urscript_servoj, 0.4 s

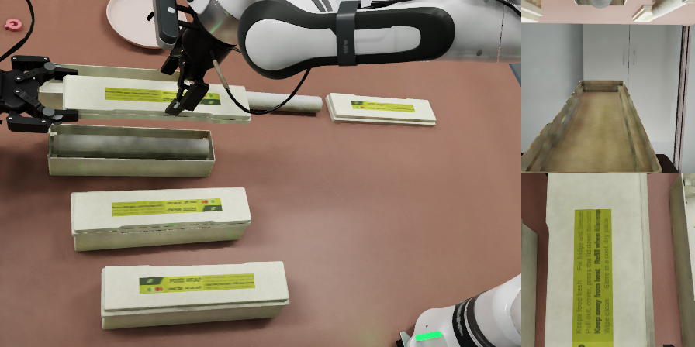R joints 22 27 30 -100 1 138 -44, 449 30 221, -2 31 -95, 100 1 -1, 88. L joints 51 53 -63 -134 -74 132 -22, 449 180 198, 2 -100 1, 100 2 0, 83. Camera -113 183 892, 48 -36 -80, -17 -93 32
servoj([0.3756, 0.4729, 0.5149, -1.7488, 0.0127, 2.4006, -0.7726]) # right
rq_move(3) # right
servoj([0.8964, 0.9315, -1.0953, -2.3456, -1.2829, 2.3093, -0.3919]) # left
rq_move(16) # left

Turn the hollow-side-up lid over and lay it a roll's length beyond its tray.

servoj([0.4060, 0.4915, 0.4906, -1.7340, -0.0219, 2.4107, -0.7407]) # right
rq_move(0) # right
rq_move(132) # left
